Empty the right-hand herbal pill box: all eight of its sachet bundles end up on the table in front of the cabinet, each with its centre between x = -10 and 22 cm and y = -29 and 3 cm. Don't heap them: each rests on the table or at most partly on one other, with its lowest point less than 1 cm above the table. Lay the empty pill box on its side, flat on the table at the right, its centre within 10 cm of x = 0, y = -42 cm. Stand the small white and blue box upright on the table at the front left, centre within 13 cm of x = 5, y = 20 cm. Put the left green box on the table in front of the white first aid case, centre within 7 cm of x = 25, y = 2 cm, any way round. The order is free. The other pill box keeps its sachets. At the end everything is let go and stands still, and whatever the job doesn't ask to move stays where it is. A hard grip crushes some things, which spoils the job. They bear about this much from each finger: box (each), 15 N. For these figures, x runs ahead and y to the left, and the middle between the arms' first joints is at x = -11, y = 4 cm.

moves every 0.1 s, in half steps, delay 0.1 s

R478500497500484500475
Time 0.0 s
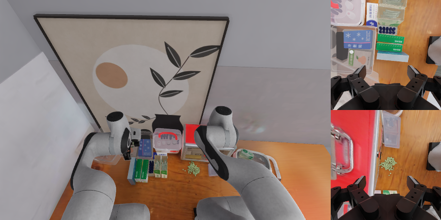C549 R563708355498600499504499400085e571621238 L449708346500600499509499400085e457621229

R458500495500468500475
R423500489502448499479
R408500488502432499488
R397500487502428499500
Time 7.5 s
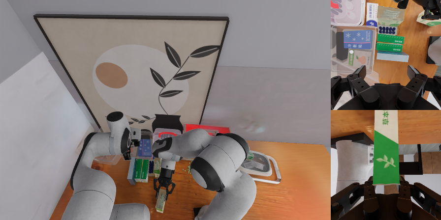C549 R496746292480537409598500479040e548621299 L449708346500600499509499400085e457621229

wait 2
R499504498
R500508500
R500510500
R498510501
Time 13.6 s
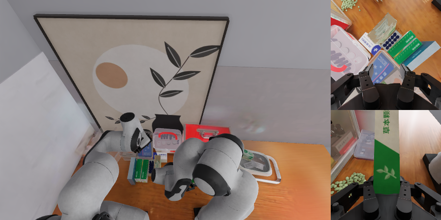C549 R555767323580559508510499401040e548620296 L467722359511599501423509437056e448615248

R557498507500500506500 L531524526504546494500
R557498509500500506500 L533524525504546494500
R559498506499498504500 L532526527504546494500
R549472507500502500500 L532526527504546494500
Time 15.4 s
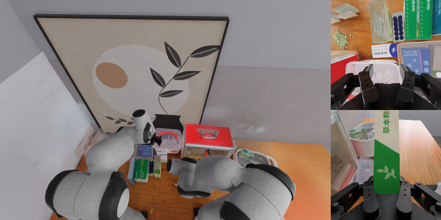C549 R576748326583556503504500400040e563614268 L482734371519598497402519510056e452614271

R511488503506530511500 L528532495
R520476510508550518500 L549560490
R525472506512562523500 L562572490
R528468510513568527500 L558578492
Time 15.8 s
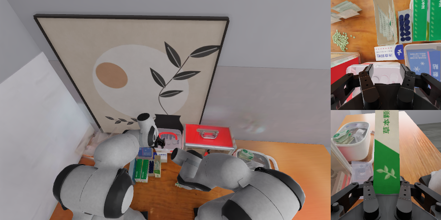C549 R579745326574565484475504403040e566614265 L489742369519598496402519510056e455615276

R528470508513564527500 L546574493
R527474506513564527500 L520570498
R529476505513566527500 L506566500
R533482506513566527500 L499546503
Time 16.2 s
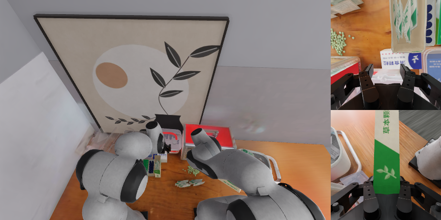C549 R586738328539582459425502434040e570615258 L497759367518598496402519510056e463618287

R537486505513564527500 L503530503
R544496500515564527500 L503516503
R550504498515566527500 L501520502
R564522490518564528500 L499518503
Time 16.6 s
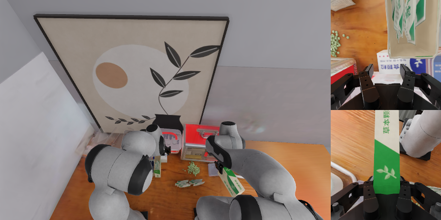C549 R593737328504590458404491472040e572615256 L497764367518598497402519510056e466619291

R574534488518564528500 L503514501
R585548483518562530500 L512510498
R589554482518562530500 L520506498
R583562477517552539500 L534502493
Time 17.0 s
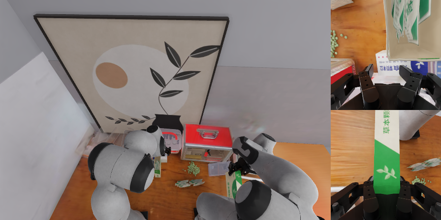C549 R611746324463591482408467523040e578615264 L498765367519598497402519510056e468620293

R572566470517540547500 L542504493
R555568469514524550500 L546504491
R531544486508506531500 L524506496
R521540487508502531500 L524504496
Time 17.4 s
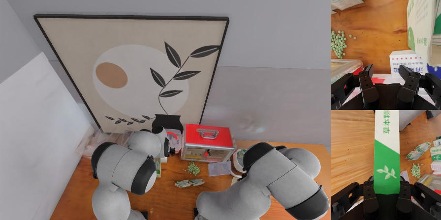C549 R621757317436577499428440535040e589618287 L506765366519598497402519510056e470620293

R514522491508504525500 L514504498
R526540470511504532500 L528504495
R524548475509500535500 L534506493
R515544487507502527500 L538496494
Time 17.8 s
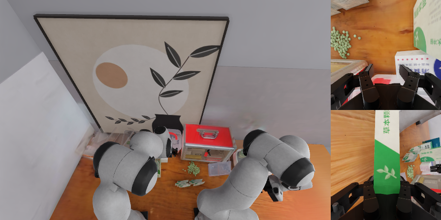C549 R624765313418558506447421531040e602631309 L511765365519598497402519510056e471621292

R516538491504500511500 L534488493
R501512504 L501468497499500503516
R497508505 L479450500499502503516
R499510498 L442458504499502511512
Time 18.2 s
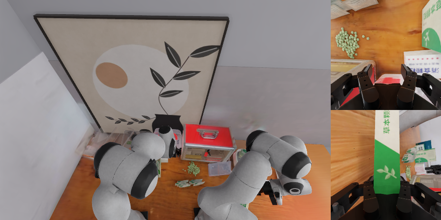C549 R626770313416553507450418529040e610639315 L514761365518598497402518510064e470620291

R501508497 L422478505498502520500
L416494506499504523500
L425486508500504521500
L445486505501502515500
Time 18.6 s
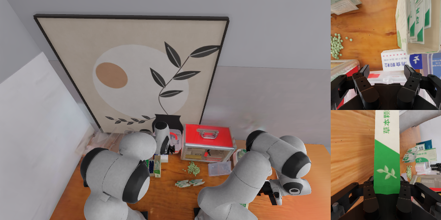C549 R626771312416553507450418529040e610640316 L497756367504600497401504513072e464617286

L463492502499502509500
L487500500
L496500499
hold
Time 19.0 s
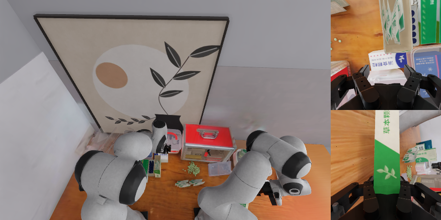C549 R626771312416553507451418529040e610640316 L493755367500600496401501514072e462617285

hold
R499500498500500500531 L504510501500498494484
R500500500500500500531 L513520502501496485484
R500500500500500500527 L522536503500496473488
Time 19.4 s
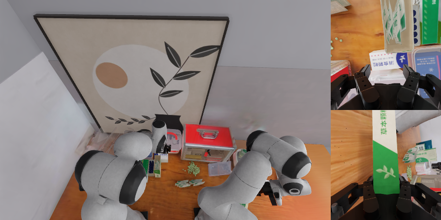C549 R626771312416553507451418529047e611640316 L494755367504600496401504512063e463617285

R498500501500500500519 L526544502500496466500
R510500499497500497511 L518536505499498477500
R520500498496500493500 L508528504501500491500
R537498496494500489500 L505518503
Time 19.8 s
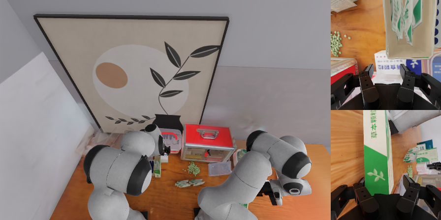C549 R628772312417555506449419531070e610640316 L497763367520598496403521510056e466619291

R542496495492500488500 L501520502
R546498493491500486500 L499520498
R544498494491500486500 L499518498
R536476495490500482500 L510508499
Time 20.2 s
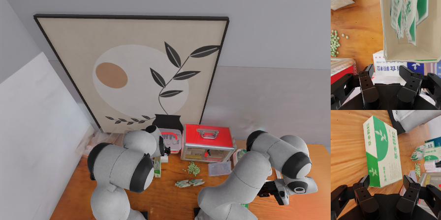C549 R638772311423564502441428536071e608637314 L497766367521598497403521510056e467620293

R530454496486500477500 L515502499
R519422500484500470500 L528502495
R510408499483498466500 L534504493
R483406512489492466500 L538504494
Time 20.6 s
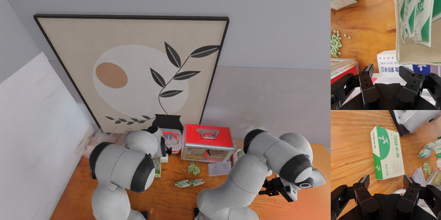C549 R645758310438578494427446543071e598627302 L502766366521598497403521510056e468621293

R465414522495488466500 L536504495
R468452517500492479500 L520504498
R452460522506486479500 L522504497
R435458534509476476500 L526506496
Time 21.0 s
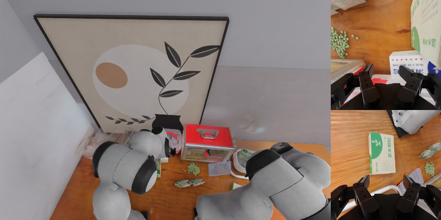C549 R639745314453588489416460537071e585616273 L507766366521598497403521510056e470621293

R407440562515472468500 L538506494
R407440551515476470500 L536506495
R423452540512474471500 L520504498
R418452552512474471500 L512504498
